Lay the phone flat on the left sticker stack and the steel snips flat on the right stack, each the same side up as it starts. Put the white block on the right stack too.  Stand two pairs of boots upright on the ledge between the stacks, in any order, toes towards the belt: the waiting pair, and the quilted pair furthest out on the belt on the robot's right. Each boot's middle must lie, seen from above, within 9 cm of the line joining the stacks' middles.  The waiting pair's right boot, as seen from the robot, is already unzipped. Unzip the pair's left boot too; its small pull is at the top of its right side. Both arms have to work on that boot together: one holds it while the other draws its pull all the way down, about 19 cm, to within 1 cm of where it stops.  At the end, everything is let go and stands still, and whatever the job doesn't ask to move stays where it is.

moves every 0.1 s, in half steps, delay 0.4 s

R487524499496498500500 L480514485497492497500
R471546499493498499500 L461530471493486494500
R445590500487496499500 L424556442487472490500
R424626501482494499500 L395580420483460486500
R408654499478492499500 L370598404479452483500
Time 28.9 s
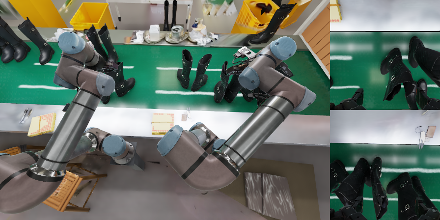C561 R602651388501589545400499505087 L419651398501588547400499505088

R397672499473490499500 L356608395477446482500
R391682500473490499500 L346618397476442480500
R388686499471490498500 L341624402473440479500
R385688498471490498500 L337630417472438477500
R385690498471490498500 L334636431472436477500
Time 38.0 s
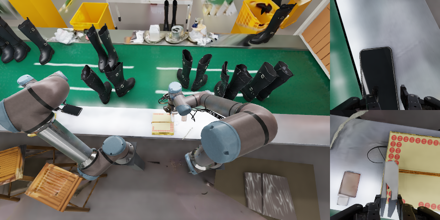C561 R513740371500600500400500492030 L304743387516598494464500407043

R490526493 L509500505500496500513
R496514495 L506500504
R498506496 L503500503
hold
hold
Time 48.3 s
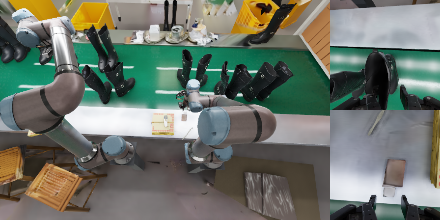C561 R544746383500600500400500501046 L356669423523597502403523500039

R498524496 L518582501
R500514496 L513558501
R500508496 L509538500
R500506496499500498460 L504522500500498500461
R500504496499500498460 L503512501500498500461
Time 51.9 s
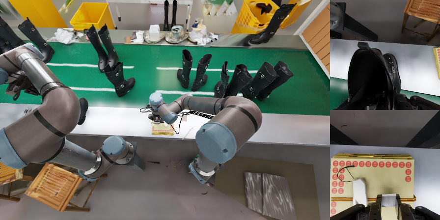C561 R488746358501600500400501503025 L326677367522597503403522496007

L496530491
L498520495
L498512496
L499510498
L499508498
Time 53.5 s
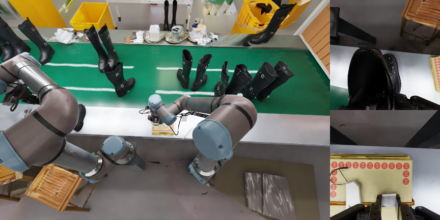C561 R487749357501600500400501503025 L321685359523597503403523495007

R468410501509488505500
R434382505517476510500
R391380504531462515500
R360386505539450520500
R336396504547442523495
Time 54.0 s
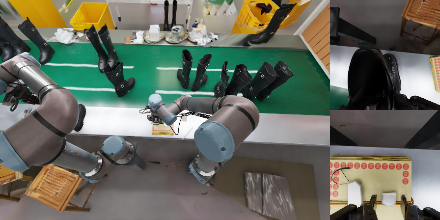C561 R487746357500600500400500503044 L321685359523597503403523495007

R323402505551438526495
R316408504553436527493
R314410503553434527490
R311412502553434527495
R311412502553434527500
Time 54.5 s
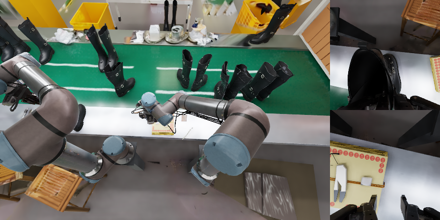C561 R471729358491598515402493483044 L321685359523597502403523495007

R311412502553434527500
R310412500553434527500
R310412500555434526500
R312412500555434526500
R312412500555434526494
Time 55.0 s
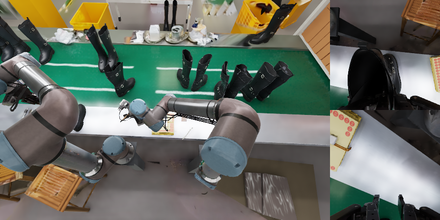C561 R443716359469589534415490448035 L321685359523597502403523495007

R312412500553434527494
R311412498553434527492
R311412498553434527490
R311412498554434529495
R313412497554434529500
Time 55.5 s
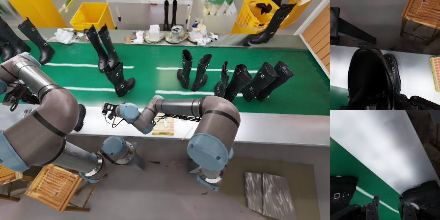C561 R415702359444571542439498421035 L321685359523597502403523495007

R313412497556434528500
R313414497556434528500
R311428502550440524500
R309444507545448522500
R336470511531462517500
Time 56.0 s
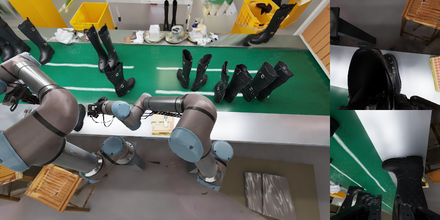C561 R386689359421551535469516406026 L321684359523597502403523495007

R365492511520476511500
R409504507511486506500
R444508503505492502500
R470508502
R485506500
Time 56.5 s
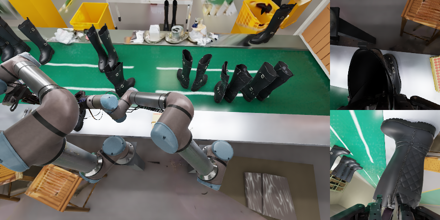C561 R358678360408533520493537407025 L321684359523597503403523495007

R492506501
R496506500
R497504499
hold
hold
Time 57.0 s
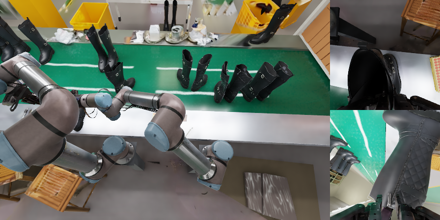C561 R350678360406531516497540408025 L321684359523597503403523495007

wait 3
R477506503500500500495
R454514505500498500495
R440518507500498500495
R433520507
R441518506
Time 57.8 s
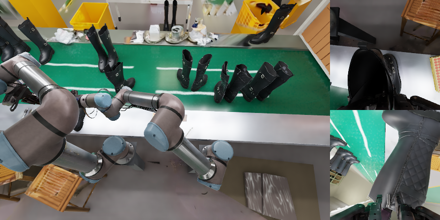C561 R349679360406531516498540408025 L321684359523597503403523495007

R450516506
R465510505
R477506503
R488504503
R495502502
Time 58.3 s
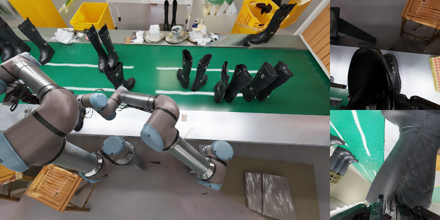C561 R341681361406531515498540408020 L321684359523597503403523495007

hold
hold
hold
R500500500500500500480
R500500500500500500480
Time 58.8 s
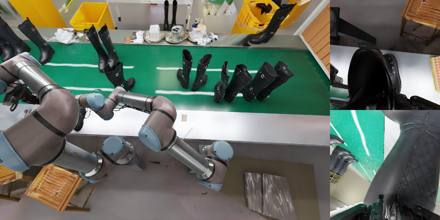C561 R338682361406531515498540408020 L321684359523597503403523495007

R500500500500500500480
hold
R501500497500500500492
R501500497500500500492
R504524498500500500493
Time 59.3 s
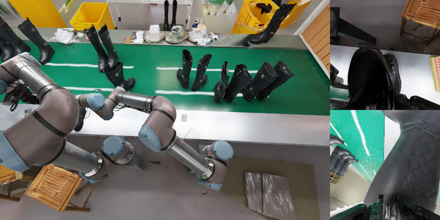C561 R337683362406531515498540408014 L321684359523597503403523495007

R506550499
R509580500
R512606501
R512620503
R514628503
R514632503
R514634503
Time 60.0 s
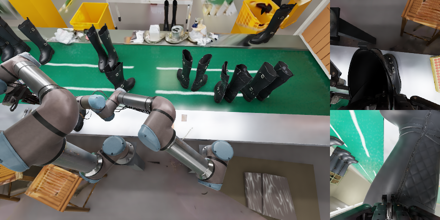C561 R338687362406531516498540408008 L321685359523597502403523495007

R516634502
R516636502
R516630502
R514624503
R512604503
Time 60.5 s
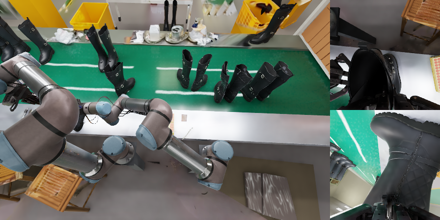C561 R340705362406531516498540408008 L321685359523597502403523495007

R510586502
R508558503
R505538502
R504522500
R503512501
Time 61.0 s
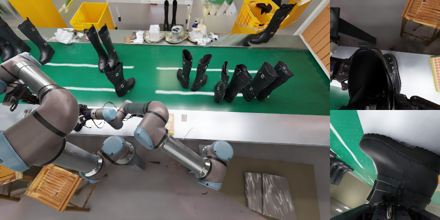C561 R342723362406531516498540408008 L321684359523597502403523495007

R503508501
R503506501
R501504502
R501504502
R501504502500498500517 L500500500502500499530
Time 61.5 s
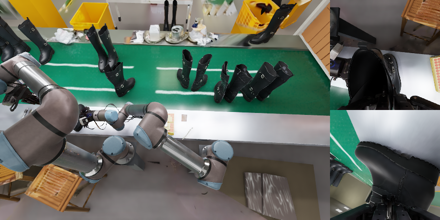C561 R343729362406531515498540408008 L321684359523597502403523495007

R501504502500498500517 L500500500500500500530
R501502502500500500517 L500500500500500500530
R500504500500500500517 L500500500501500502530
R525494498500500500509 L495474498500500500523
R550484495 L488446499500500500507
R599468507497506497500 L491400508501502502500
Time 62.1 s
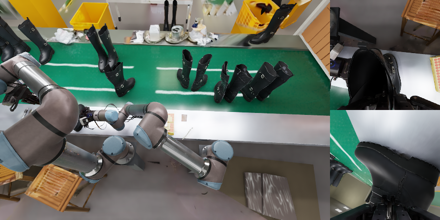C561 R343729362406531515498540408012 L321684359523597503403523495011

R636448521493512494500 L495364518502504504500
R665442548486520489500 L540382552501512508500
R679436570481528482500 L586412582503518512500
R687434588477534477500 L628446608503524516504
R690436600474538476500 L654472622504526520500
